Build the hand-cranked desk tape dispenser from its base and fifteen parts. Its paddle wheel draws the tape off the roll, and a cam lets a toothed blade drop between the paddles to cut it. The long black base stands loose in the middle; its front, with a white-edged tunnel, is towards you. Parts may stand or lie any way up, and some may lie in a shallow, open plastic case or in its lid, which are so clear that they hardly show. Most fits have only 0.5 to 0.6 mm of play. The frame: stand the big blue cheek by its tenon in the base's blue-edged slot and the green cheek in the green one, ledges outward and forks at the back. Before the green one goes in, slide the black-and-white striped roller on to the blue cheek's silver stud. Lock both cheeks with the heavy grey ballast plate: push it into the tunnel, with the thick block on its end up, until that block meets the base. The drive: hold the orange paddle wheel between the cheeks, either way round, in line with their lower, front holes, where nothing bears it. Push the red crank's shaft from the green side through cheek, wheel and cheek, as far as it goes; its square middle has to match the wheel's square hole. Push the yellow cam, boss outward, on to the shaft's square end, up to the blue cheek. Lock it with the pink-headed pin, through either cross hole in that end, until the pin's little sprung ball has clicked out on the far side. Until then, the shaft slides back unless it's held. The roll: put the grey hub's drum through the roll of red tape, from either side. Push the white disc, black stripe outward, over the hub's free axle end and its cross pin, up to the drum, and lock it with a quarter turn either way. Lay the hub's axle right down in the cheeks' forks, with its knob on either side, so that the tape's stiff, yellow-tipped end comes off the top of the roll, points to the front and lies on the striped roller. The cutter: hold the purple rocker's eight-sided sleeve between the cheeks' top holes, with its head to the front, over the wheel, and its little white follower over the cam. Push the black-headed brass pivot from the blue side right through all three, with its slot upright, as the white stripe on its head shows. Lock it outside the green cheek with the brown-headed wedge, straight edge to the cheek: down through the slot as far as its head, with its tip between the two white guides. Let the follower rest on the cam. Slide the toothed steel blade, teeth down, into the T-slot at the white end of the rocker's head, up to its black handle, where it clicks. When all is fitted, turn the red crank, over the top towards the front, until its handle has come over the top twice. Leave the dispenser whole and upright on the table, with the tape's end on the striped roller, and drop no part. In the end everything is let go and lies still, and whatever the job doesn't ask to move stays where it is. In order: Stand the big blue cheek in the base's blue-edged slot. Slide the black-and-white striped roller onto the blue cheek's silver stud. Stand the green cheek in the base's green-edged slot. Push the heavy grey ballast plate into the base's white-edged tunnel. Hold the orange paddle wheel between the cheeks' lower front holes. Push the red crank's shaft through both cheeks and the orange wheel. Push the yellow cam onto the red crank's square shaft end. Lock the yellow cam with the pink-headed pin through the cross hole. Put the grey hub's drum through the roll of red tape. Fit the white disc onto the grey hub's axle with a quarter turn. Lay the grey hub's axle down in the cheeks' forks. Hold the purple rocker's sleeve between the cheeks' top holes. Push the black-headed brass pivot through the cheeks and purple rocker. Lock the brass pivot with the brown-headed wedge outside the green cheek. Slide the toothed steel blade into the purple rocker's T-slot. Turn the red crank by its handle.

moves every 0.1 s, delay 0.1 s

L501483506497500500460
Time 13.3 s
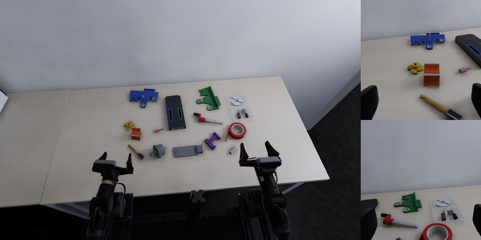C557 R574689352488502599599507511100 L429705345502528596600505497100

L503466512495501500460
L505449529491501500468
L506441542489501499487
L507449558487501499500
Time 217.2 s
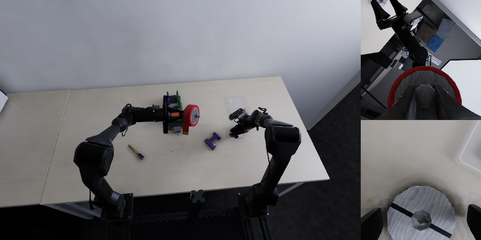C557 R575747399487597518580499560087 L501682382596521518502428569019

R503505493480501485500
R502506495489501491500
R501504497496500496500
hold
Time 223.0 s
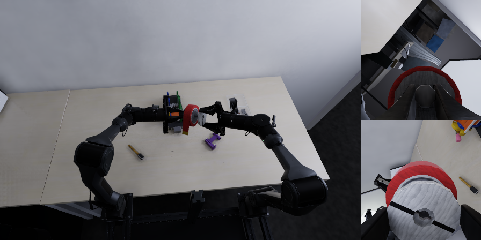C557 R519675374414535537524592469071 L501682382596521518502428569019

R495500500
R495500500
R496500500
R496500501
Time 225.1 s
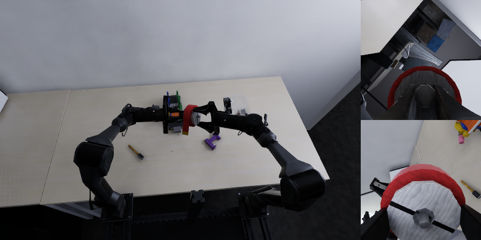C557 R513677376414535537525592470071 L501682382596521518503428569019

R496501502
R498500501
hold
hold
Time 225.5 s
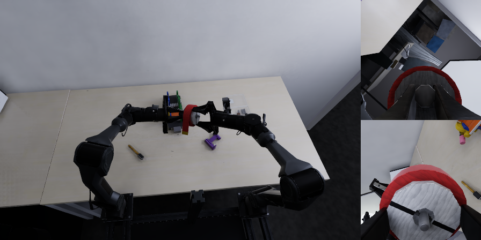C557 R512677376414535537525592471071 L501682382596521519502428569019

hold
R499501501511496495490
R499501501523492490490
R499502500531489486490
R499502500534488485490 L501499498
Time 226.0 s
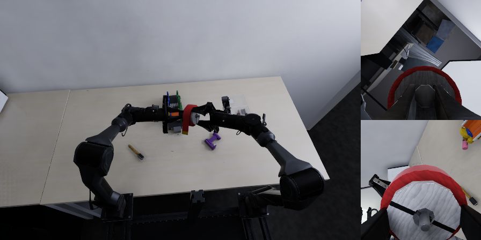C557 R512677377414534538533594490071 L500682382596521519502428569019

R499502499535487484490 L501500498
R499502499535487484490 L501500498
R500502499535487484490 L502500498
R500502499535488484490 L502500498
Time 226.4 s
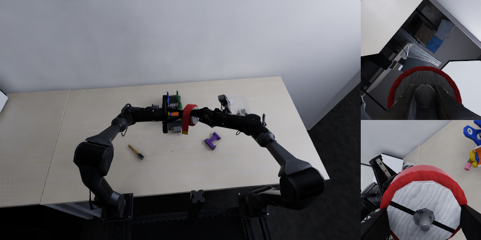C557 R512676377414533539546583531071 L500682382596521520502428569019

R500503498535488484490 L502500498
R500503498535487484490 L502500498
R500502498535487483490 L502500498
R500502498535487483490 L502500498
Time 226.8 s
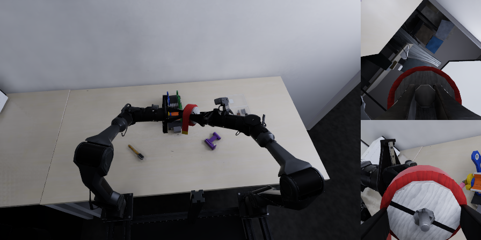C557 R512676377414532539551556566071 L500682382596521520502428569019

R500502498535487484490 L501500498
R500502498536487483490 L501500498
R500502498525491489490 L501499498
R500502498513495494490 L501499498
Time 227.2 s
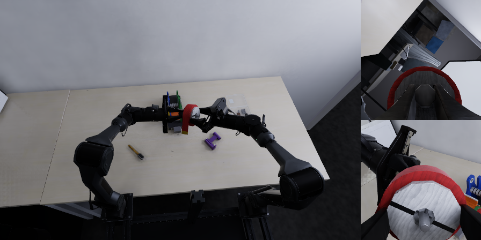C557 R512676377414532540547519586071 L500682382596521520502428569019

R500502498504498498490 L501499498
R500502498 L501499498
R500502498 L501499498
R500502498 L501499498
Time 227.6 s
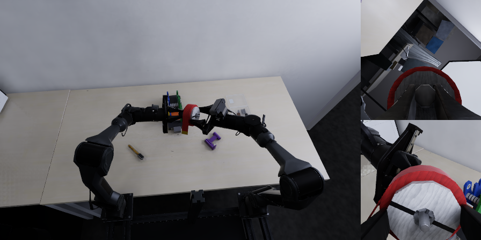C557 R512676377414532540546515588071 L500682382596521520502428569019

R500502498 L501499498
R500502499 L501499498
L501499498
L501499499
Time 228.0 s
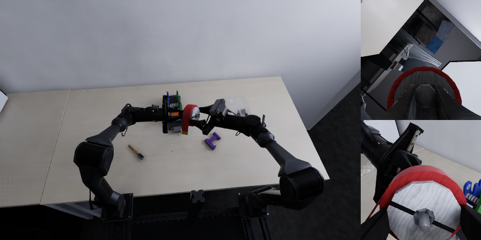C557 R512677377414532539546514588071 L500682382596522520502428569019

hold
L501499499
hold
R500501500500500500514
R500501501500500499507
R500501500500500499505
hold
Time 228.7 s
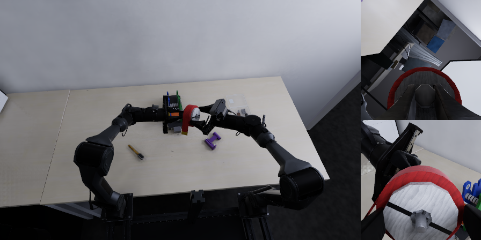C557 R512677377414532540545514588078 L501682382596521519503428569019

hold
hold
R507498497 L485498509500497500490
R514495493 L471497517500494501490
R525489489 L448498524496488504490
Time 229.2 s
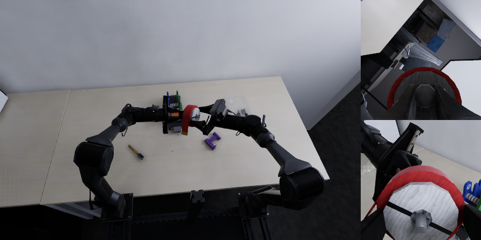C557 R513677377414532539545514588078 L500682381596521518503428570019

R535483488 L427500530494480509490
R534480511500508496500 L420508540489477519490
R527480533499512493500 L422517547484476526490
R512486557501517491500 L437523564483477529490
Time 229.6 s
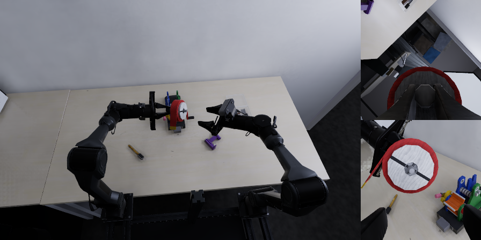C557 R521673377416536541548512587078 L482680387590534526501437578019

R501495573502521491500 L449527579486476529490
R491508578504522492500 L462531590491476524490
R484513575506521494500 L471532594495477520490
R487518561506518495500 L479533593499478515490
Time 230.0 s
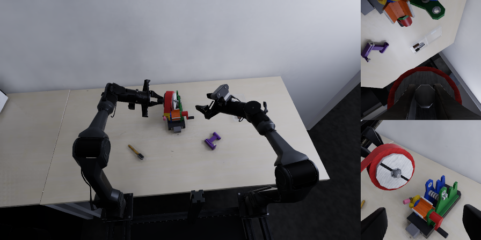C557 R518676400430543557564504576078 L475687407574561529505452588019

R491519549506515496500 L484533593503479512490
R498508530505510498500 L487535587505480509490
R501497517504506500500 L488536582507482507490
R503489509503504501500 L488533570508484505490
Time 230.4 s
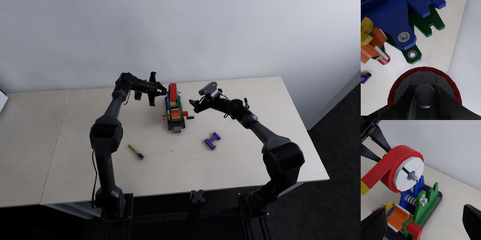C557 R515685410439545565572498569078 L478698426565568534501455589019

R503487506503503502500 L487530561508486504490
R503488505502503502500 L482525546508488503490
R503489505502502502500 L479523536508490502490
R502490504 L479516528508491502490
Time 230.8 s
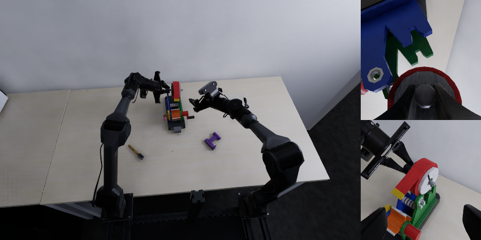C557 R515683411439544566573497568078 L479709439560570539496454589019

R502493502 L480511523507492502490
R501496501 L481508520506493502490
R501498500 L481506519506493502490
R501497500 L481506519506494502490
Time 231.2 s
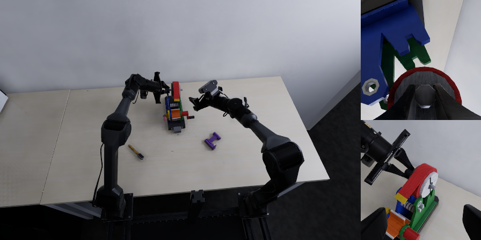C557 R515682412439543567573497568078 L479710439560570540495453588019

R501498500 L481506519506494502490
L482504517505494501490
L485501514504494501490
L489497511503496500490
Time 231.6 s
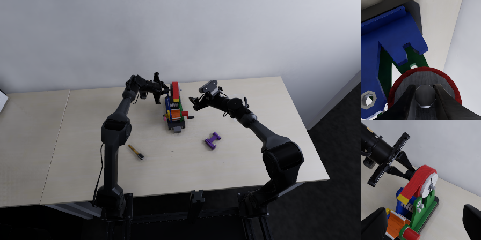C557 R515682412439543567573498568078 L477713442558570543494452587019

L491494508503497500490
L494493506
L497493504
L500494502
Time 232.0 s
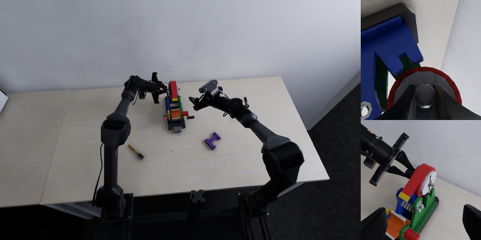C557 R515682412439543567573498568078 L475713444557569545491450586019

L501495500
L500497500
L500498500
L500498500
hold
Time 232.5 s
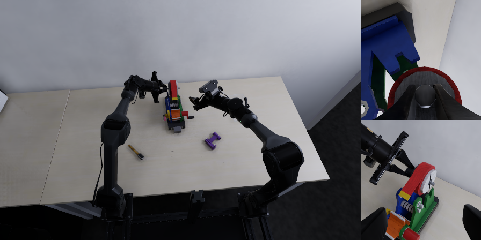C557 R515682412439543567574498568078 L475712444557568546491449586019

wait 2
L500501499
L500504499
L499505499
L499507500
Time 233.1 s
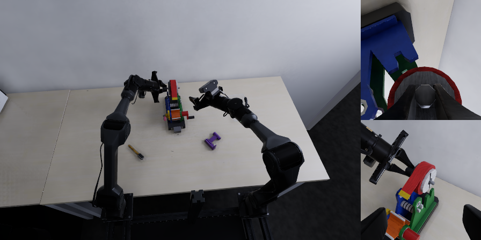C557 R515682412439543567574498568078 L475712444556568546492449586019

L499509500500500501490
L499509500
L500509500
L502506500
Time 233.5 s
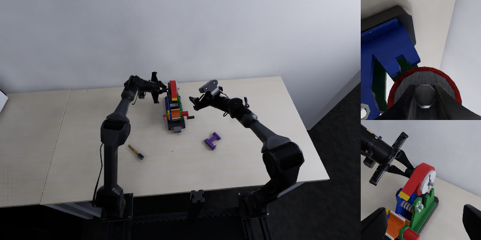C557 R515682412439543567574498568078 L475714444556569546492449586019

L503504500
L504504500
L504504501
L504504501
L505504501
L506505500
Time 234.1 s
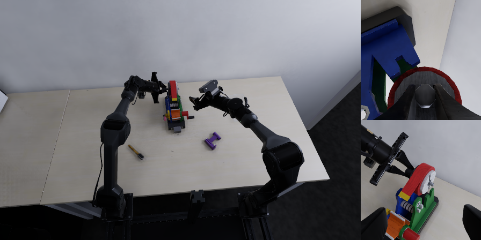C557 R515682412439543567574498568078 L475713444556569547492448585019

L505507500
L504508500
L502510500
L502511500
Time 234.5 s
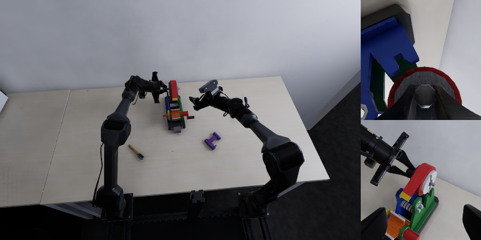C557 R515682412439543567574498568078 L475713444556568547492448585019

L502512500
L502512499
L501514499499500498490
L500514499499500496490
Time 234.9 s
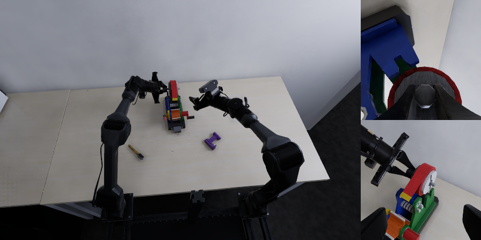C557 R515682412439543567574498568078 L475714444555568547492448585019

L499514499499500495490
L499512499499500494490
L498511499500500493490
L498510499500500493490
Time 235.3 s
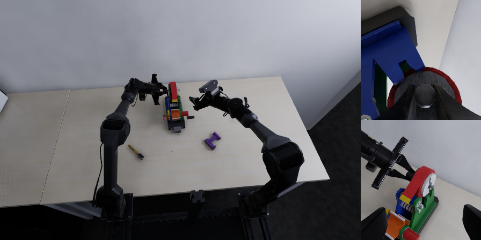C557 R515682412439543567574498568078 L475717444559565547489448585019

L499508499500500495490
L500505500499500497490
L500504500
L500504500
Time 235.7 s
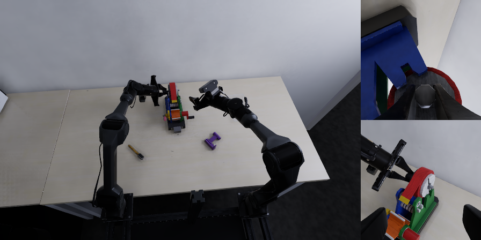C557 R515682412439543567574498568078 L475718444561563548488448584019

L500504499
L500504499
L500504499
L501504499
L501504499
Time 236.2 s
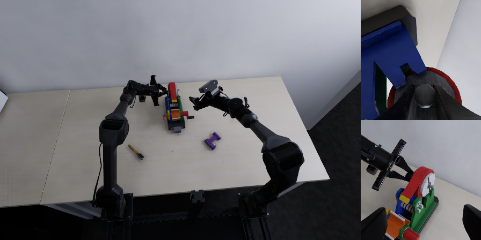C557 R515682412439543567574498568078 L475718444562562548487448585019

L501503499
hold
hold
hold
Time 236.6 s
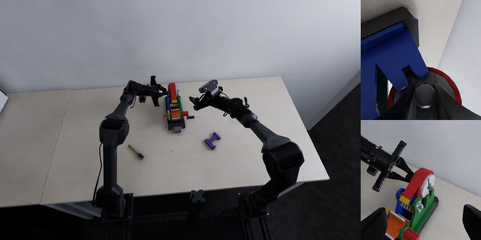C557 R515682412439543567574498568078 L475719444562563547487449585019

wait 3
L500504500
L500508500
L500511500
L500515500
L500513501
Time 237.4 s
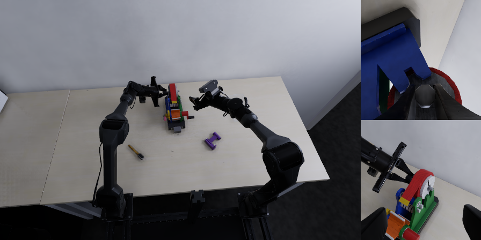C557 R515682412439543567574498568078 L475721444563562547488449585019

L500511501
L500508501
L500507501
L500505501
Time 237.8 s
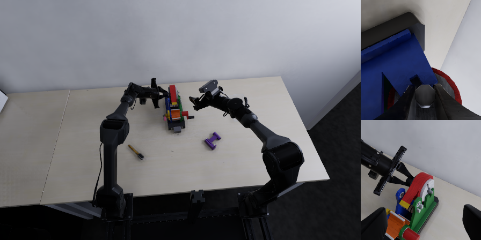C557 R515682412439543567574498568078 L475723444563562547488449585019

L499504501
L499505501
L500506501
L500508501
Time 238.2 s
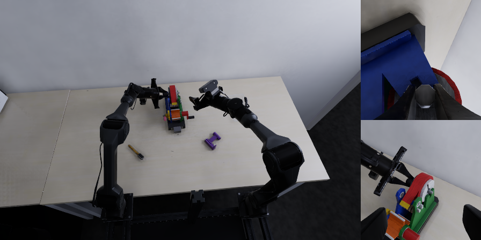C557 R515682412439543567574498568078 L475724444563562547488449585019

L500509501
L499507501
L499505501
L500505501
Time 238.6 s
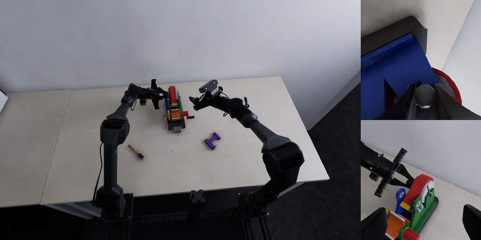C557 R515682412439543567574498568078 L475725444563562547487449585019

L500506500
L500507500
L500508500
L500508501
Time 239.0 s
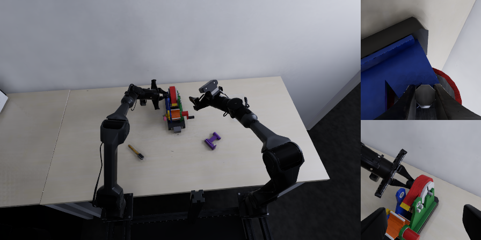C557 R515682412439543567574498568078 L475726444563562547487449585019

L500508501
L499508501
L499508500
L500506500502500501490
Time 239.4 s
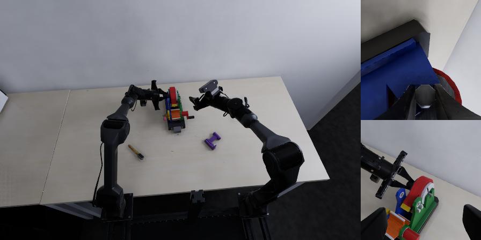C557 R515682412439543567574498568078 L475727444562562547487449585019

L501505500504500501490
L501503500505500501490
L501500500505500501490
L501499500504500501490
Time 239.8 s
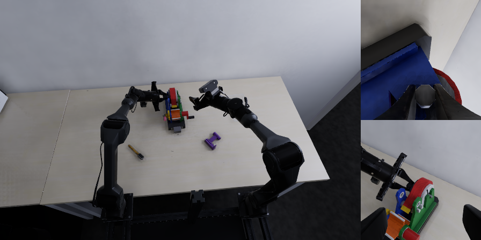C557 R515682412439543567574498568078 L474729444562560549487445583019

hold
hold
hold
hold
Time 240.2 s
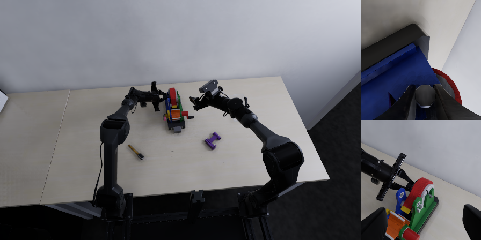C557 R515682412439543567574498568078 L474729444562560550488444582019

hold
hold
hold
hold
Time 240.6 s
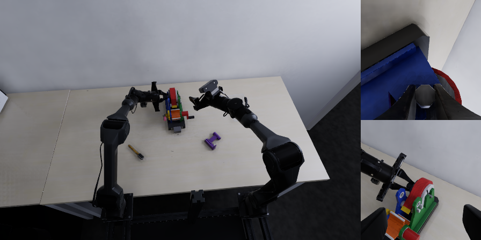C557 R515682412439543567574498568078 L475729444562560551488443582019

hold
L501499500500500500514
L501500499500500500507
L501500499500500500505
L500505499
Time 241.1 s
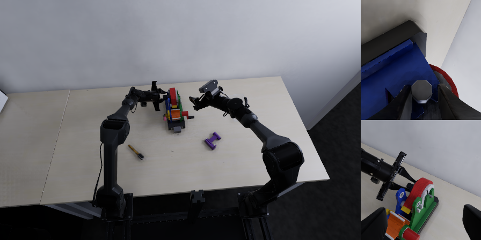C557 R515682412439543567574498568078 L475727444562559551488443581026

L499507500
L499506500
L499506499
L499506499
L499506500
L499506500
L499505500
L499504499
